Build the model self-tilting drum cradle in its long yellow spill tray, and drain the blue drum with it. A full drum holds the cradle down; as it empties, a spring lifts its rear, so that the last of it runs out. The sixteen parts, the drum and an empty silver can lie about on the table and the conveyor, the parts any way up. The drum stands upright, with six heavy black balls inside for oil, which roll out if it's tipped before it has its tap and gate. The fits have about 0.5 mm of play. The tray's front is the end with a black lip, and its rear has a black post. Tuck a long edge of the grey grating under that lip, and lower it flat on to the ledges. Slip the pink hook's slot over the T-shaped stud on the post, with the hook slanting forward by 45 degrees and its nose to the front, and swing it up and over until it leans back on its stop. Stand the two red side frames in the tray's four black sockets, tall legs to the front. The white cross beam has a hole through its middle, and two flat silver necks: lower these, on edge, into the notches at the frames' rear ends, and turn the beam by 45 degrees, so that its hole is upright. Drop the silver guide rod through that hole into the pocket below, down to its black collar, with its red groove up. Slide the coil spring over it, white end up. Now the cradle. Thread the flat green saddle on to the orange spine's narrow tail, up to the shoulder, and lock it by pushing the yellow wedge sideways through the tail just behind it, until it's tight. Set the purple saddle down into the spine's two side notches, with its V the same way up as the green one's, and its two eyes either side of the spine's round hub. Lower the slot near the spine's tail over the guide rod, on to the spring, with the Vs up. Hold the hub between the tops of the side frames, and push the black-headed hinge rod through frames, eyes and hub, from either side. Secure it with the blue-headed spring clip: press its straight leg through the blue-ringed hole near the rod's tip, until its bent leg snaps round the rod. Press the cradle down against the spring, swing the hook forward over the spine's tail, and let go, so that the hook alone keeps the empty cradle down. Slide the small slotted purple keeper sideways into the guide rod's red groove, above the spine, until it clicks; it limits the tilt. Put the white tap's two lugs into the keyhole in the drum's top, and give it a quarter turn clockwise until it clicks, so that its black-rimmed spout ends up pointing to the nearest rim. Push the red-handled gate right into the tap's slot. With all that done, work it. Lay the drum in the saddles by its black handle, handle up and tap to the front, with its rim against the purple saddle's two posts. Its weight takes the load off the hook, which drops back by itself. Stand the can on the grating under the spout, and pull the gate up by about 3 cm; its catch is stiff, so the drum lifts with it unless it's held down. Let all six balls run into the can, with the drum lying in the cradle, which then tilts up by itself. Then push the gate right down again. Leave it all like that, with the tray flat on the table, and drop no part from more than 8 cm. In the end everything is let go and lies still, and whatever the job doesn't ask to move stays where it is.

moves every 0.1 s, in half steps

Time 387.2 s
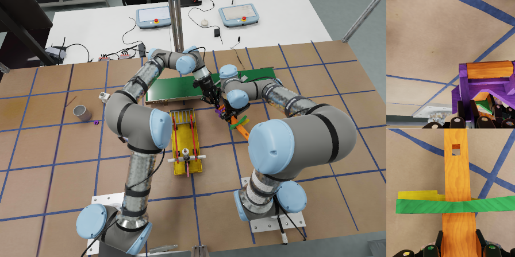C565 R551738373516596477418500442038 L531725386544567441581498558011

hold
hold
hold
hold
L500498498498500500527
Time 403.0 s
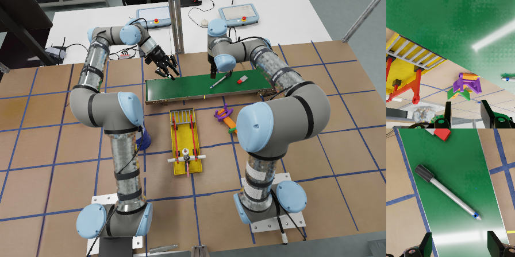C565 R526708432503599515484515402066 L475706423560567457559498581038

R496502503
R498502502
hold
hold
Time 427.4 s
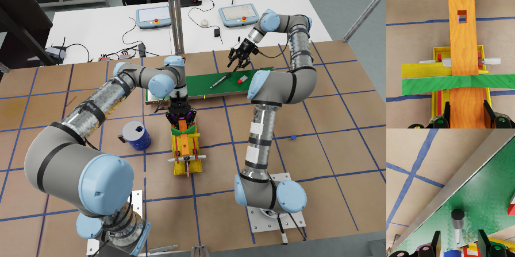C565 R552723450445570454564500423046 L485707346506586450401501490039

R491522493
R491518493
R493516495
R493514495
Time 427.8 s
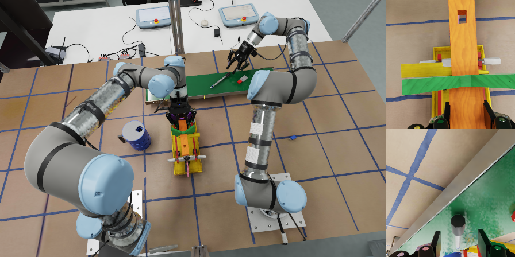C565 R551726449445570454564500423046 L485707346506586450401501490039

R493512495
R493510493
R493508493
R493506495
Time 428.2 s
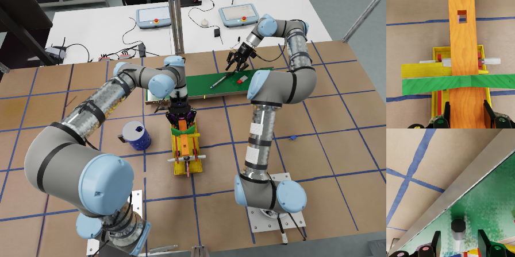C565 R550728449445570454564500423046 L485707346506586450401501490039

R495504495
R494504497
R496502498
R496502498
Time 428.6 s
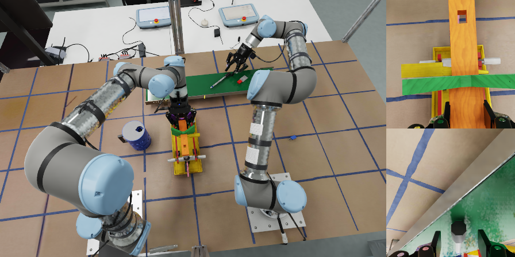C565 R550729448445570454564500423046 L485707346506586450401501490039

R496502498
R496502498
R496502498
R496502498
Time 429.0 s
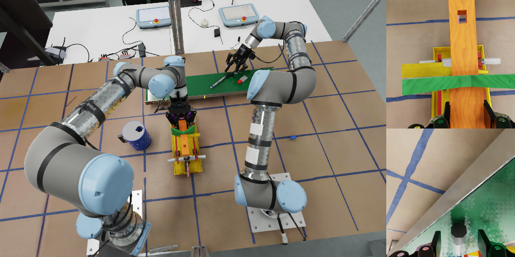C565 R549730448445570454564500423046 L485707346506586450401501490039

R496502498
R496502498
R494502497
R494502497
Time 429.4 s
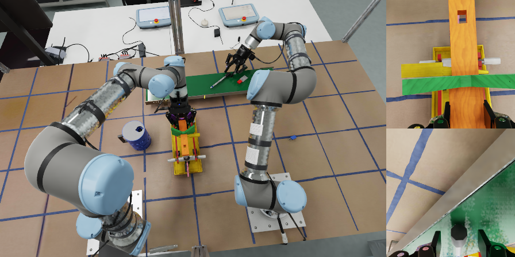C565 R549730447445570454564500423046 L485707346506586450401501490039

R494502497
R496500498
hold
hold
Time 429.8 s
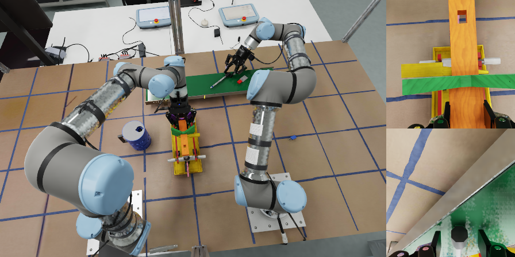C565 R548731447445570454564500423046 L485707346506586450401501490039

R500496500
R500496500
R500496500
hold
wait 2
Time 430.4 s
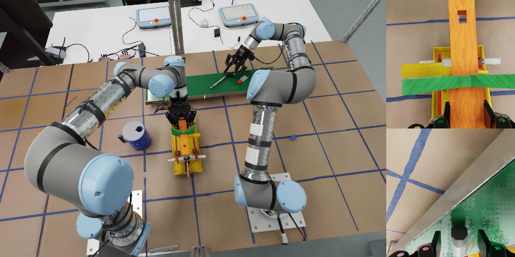C565 R548730447445570454564500423046 L485707346506586450401501490039

hold
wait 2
R500500500498500500460
R500500500498500500460
R500500500498500500460
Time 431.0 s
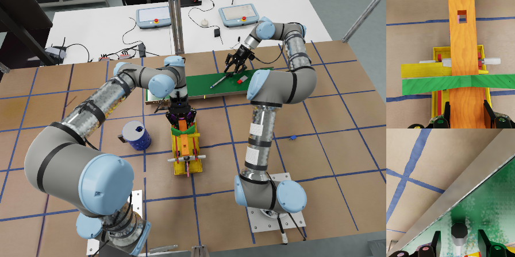C565 R548730447445570454564500423039 L485707346506586450401501490039

hold
R500504500498500500468
R500504500500500500482
R500504500500500500483
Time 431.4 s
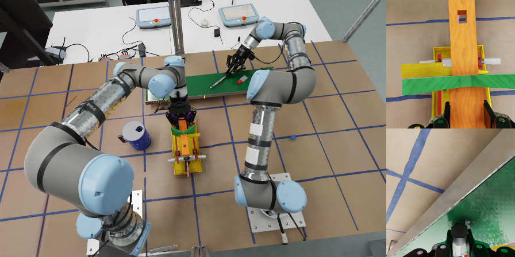C565 R548730447445569454564499423018 L485707346506586450401501490039

R500504500500500500483
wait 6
R500490498
R500478498
R500466498
R500456500
R500448500
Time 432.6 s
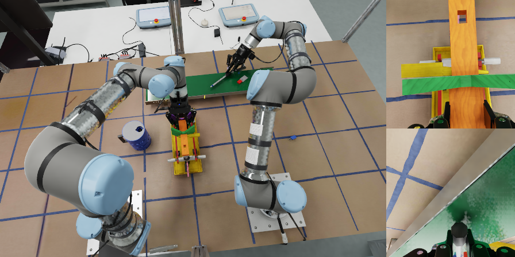C565 R548728447445569453564499423018 L485707346506586450401501490039

R500450502
R500462500
R500474500
R500482500
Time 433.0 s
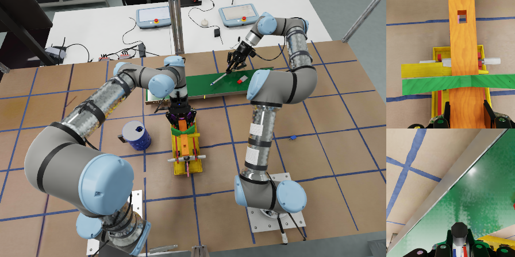C565 R548724447445569453564499423018 L485707346506586450401501490039

R500488500
R500490502
R500492502
R500494502
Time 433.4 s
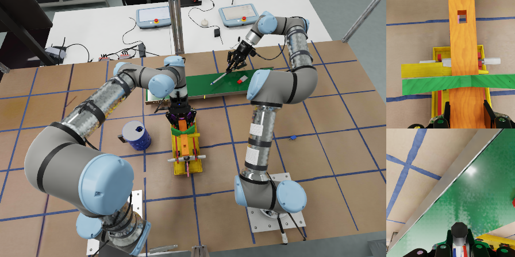C565 R548723447445569453564499423018 L485707346506586450401501490039

hold
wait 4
R500502498
R501500494502502500490
R501496488502506500490
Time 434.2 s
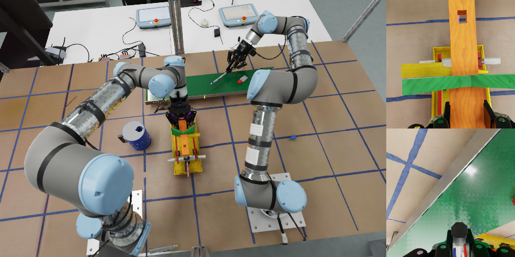C565 R548722447445569454564500423018 L485707346506586450401501490039

R500492480502510498490
R501486472502516498490
R501482462500520498490
R498480449500524498490
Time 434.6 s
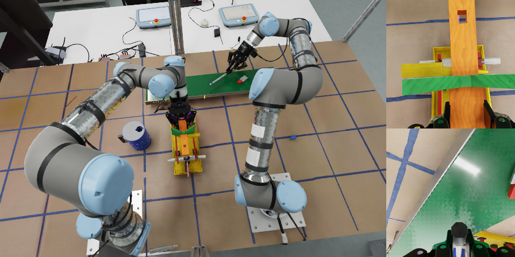C565 R548721444443570458560500420018 L485707346506586450401501490039

R496478435500526498490
R494478421500528498490
R492480404500532498490
R488484390500534498490
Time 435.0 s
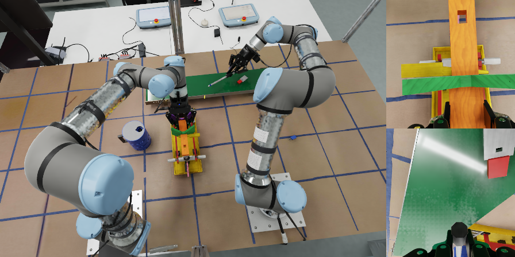C565 R547718435439571464550500413018 L485707346506586450401501490039

R483490375500534500490
R479496362500536500490
R474500352500536502490
R471506343500534502490
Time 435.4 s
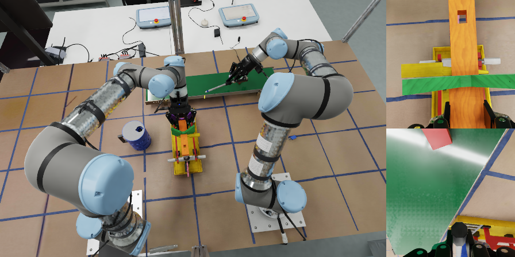C565 R545717422435571473539500408018 L485707346506586450401501490039

R466512337500534502490
R464518334500532502490
R462522336500532504490
R461526342500530504490
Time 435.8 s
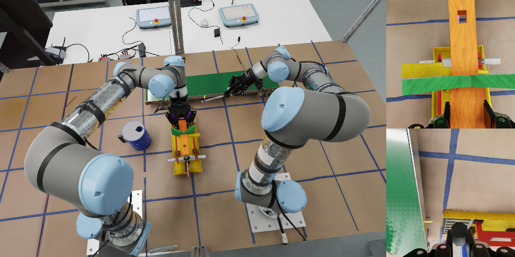C565 R540718400431570483524500403018 L485707346506586450401501490039

R462528352500526504490
R464528367498524504490
R468526385498520504490
R473522406498516502490
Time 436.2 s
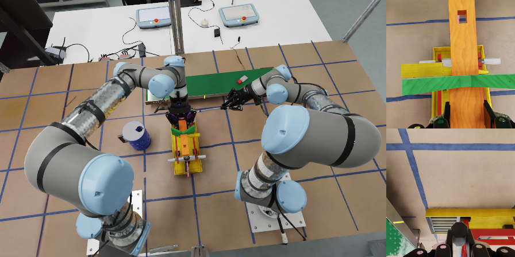C565 R536721384428569490514500401018 L485707346506586450401501490039

R480518431500512502490
R487512456500508500490
R493508475
R498504488
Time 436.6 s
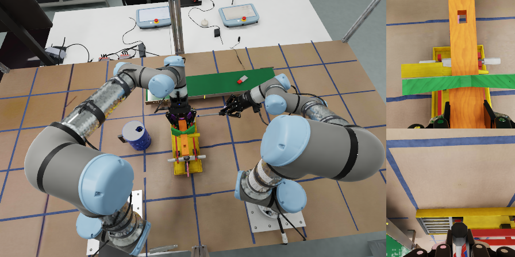C565 R534723377428569493510500401017 L485707346506586450401501490039

R501502494
hold
hold
hold
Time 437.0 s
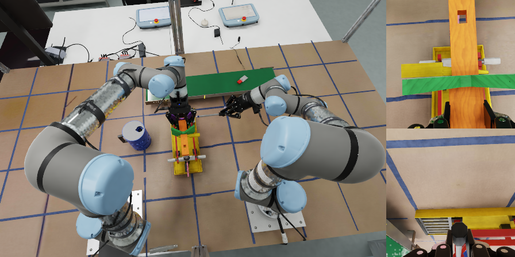C565 R534723376428569493510500400017 L485707346506586450401501490039

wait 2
L498508500
L498516502
L498524502
L498528500
L498530500
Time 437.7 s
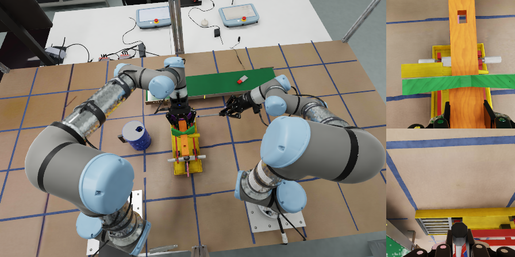C565 R534723376428569493509500400017 L485709346506586450401501490039

L498526500
L498522500
L498518500
L498514500
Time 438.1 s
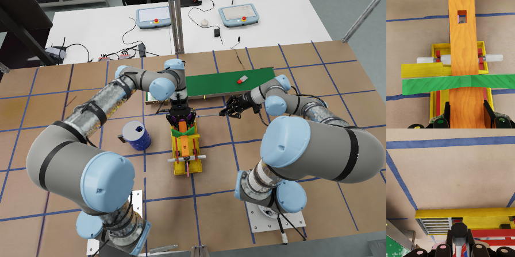C565 R534723377428569493510500400017 L485711346506586450401501490039

L500514500
L500514500
L500516500
L500516498
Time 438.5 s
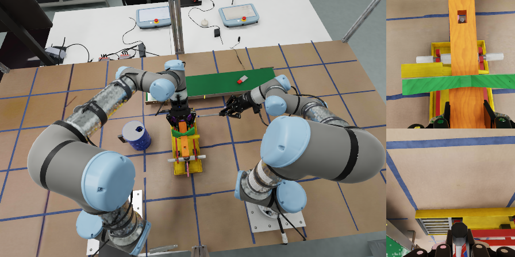C565 R534723377428569493510500400017 L485712346506586450401501490039

L500516498
L500516498
L500514498
L500514500
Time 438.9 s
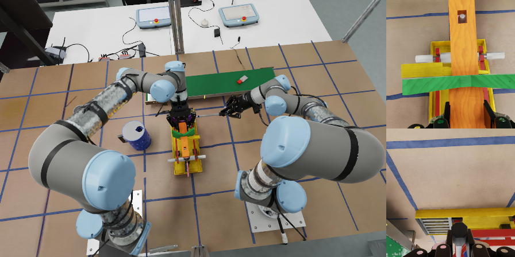C565 R534723377428569493510500400017 L485714346506586450401501490039

L500512500
L500512500
L498510498
L498510498
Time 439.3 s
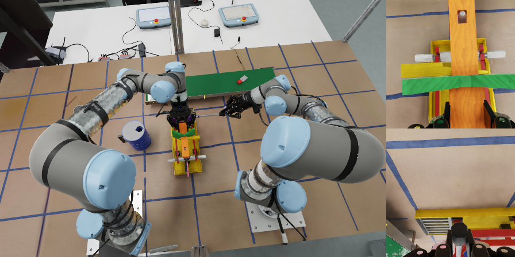C565 R534723377428569493510500400018 L485715346506586450401501490039

L500510498
L500510500
L500512500
L500512500
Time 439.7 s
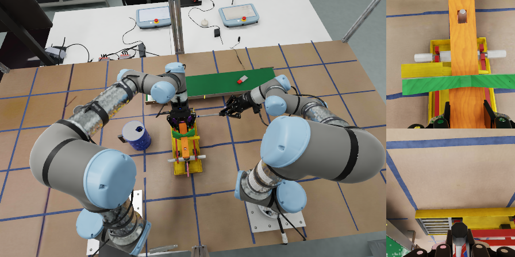C565 R534723377428569493510500400018 L485716346506586450401501490039

L500510500
L500510498
L500510498
L500510498
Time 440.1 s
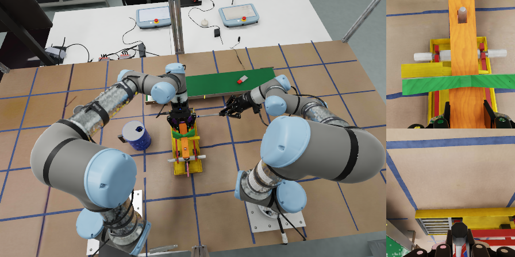C565 R534723377428569493510500400018 L485717346506586450401501490039

L500510498
L500508500
L500506500
L500504500
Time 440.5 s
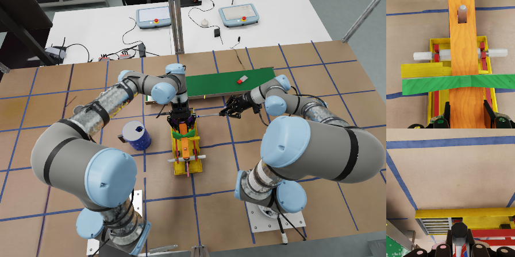C565 R534723377428569493510500400018 L485717346506586450401501490039

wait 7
R488500499
R476500499
R464498498
R462498497
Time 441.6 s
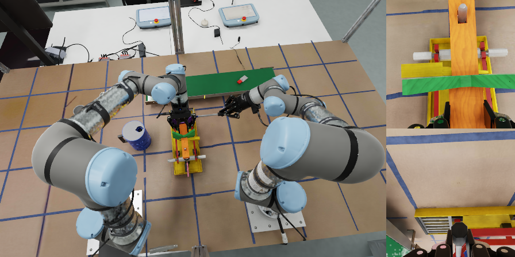C565 R532723376428569493510500400018 L485718346506586450401500490039

R466500498
R472500497
R478502497
R482502498
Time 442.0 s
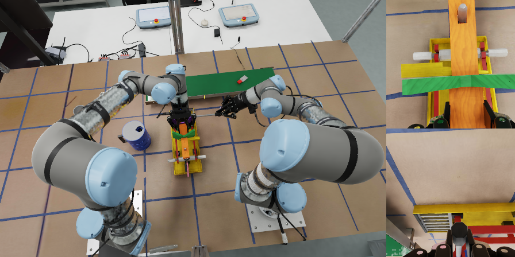C565 R528722376428569493510500400018 L485718346506586450401500490039

R484502498
R484502498
R484502498
R484502498
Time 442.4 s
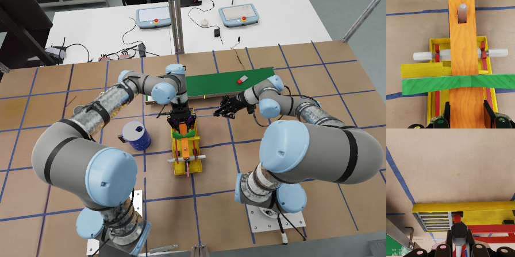C565 R526722376428569493510500400018 L485718346506586450401500490039

R484502498
R484500498
R484500498
R484500498
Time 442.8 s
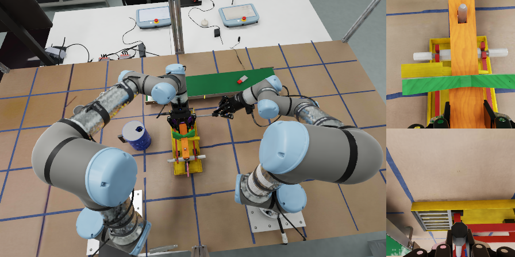C565 R525722376428569493510500400018 L485718346506586450401500490039

R482502498
R480502498
R476502499
R472502499
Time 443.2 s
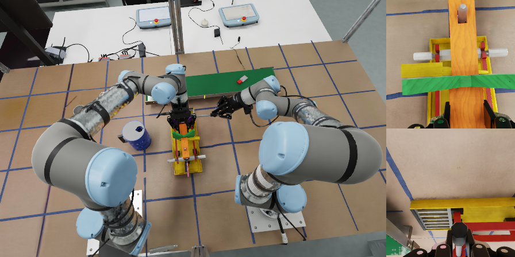C565 R522722375428569493510500400018 L485718346506586450401500490039

R468502498
R466502496
R464502496
R464502496
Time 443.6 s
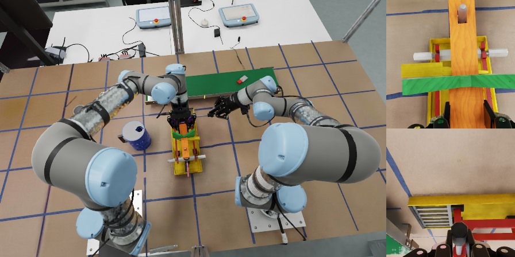C565 R518722375428569493510500400018 L485718346506586450401501490039

R462502495
R462502495
R464500496
R464500496
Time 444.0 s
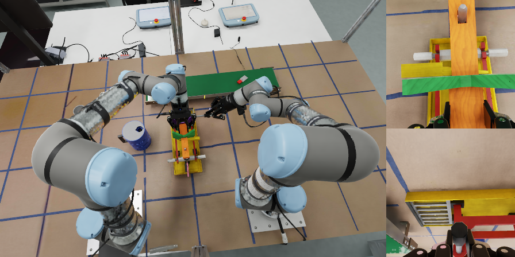C565 R514722375428569493510500400018 L485718346506586450401501490039

R468502496
R470502496
R474502497
R478502497
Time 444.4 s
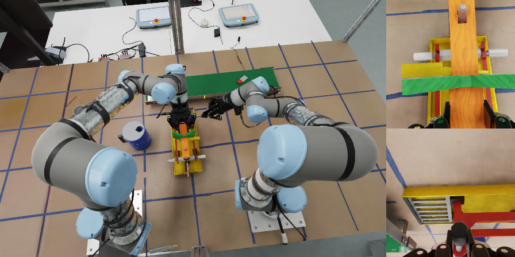C565 R511722374428569493510500400018 L485718346506586450401501490039

R480502498
R482502498
R484502498
R484502498
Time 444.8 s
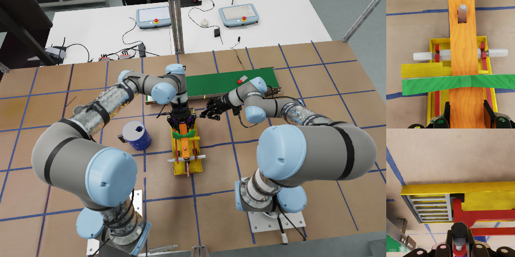C565 R508722374428569493509500400018 L485718346506586450401500490039

R484500498
R484500498
R484500498
R484500498
